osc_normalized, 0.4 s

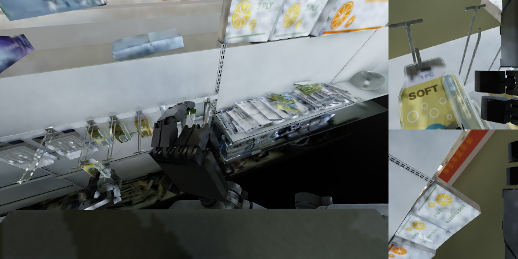R 273 14 403, 97 -25 -8, -1 27 -96, 76, tips -106 -34 153, -146 -115 151, -125 -136 151, -51 -80 42, -34 -101 42. L 279 439 74, 79 28 54, 13 -95 29, 33, tips -108 57 141, -112 92 139, -86 106 141, -47 84 40, -28 103 41. Base. Camera 36 -1 687, 64 0 -77, 0 -100 0

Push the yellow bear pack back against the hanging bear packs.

[0.000, 0.000, 0.000, 0.000, 0.000, 0.000, 0.09, 0.000, 0.000, 0.000, 0.000, 0.000, 0.000, 0.000, 0.000, 0.000, 0.000, 0.000, 0.000, 0.000, 0.000, 0.000, 0.023, 0.000, 0.001, 0.015, -0.002, 0.026, 0.83, 0.001, 0.018, -0.014, 0.008, -0.016, -0.043, 0.068, -0.087, -0.052, 0.000, 0.000, 0.000, 0.000, 0.000, 0.000, 0.000, 0.000, 0.000]
